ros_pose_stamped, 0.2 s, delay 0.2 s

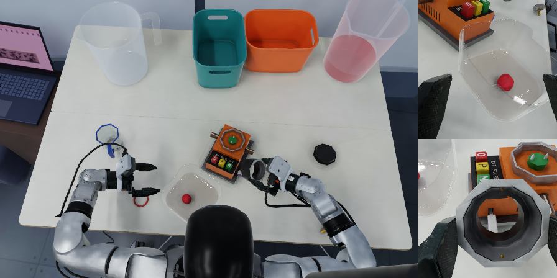R 283 -117 113, 42 77 -48, 89 -46 3, 64. L 244 175 110, 17 -94 -30, -93 -25 28, 74. Camera -16 21 990, 41 1 -91, 5 -100 1
right_pose: {position: {x: 0.2831, y: -0.1168, z: 0.1134}, orientation: {x: -0.729, y: -0.454, z: -0.445, w: 0.253}}
right_gripper: {position: 0.0640}
left_pose: {position: {x: 0.2440, y: 0.1748, z: 0.1104}, orientation: {x: 0.689, y: -0.421, z: 0.391, w: 0.442}}
left_gripper: {position: 0.0739}

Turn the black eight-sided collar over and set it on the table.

right_pose: {position: {x: 0.2968, y: -0.1409, z: 0.1007}, orientation: {x: -0.797, y: -0.430, z: -0.368, w: 0.213}}
right_gripper: {position: 0.0480}
left_pose: {position: {x: 0.2270, y: 0.2282, z: 0.0835}, orientation: {x: 0.704, y: -0.483, z: 0.394, w: 0.340}}
left_gripper: {position: 0.0747}
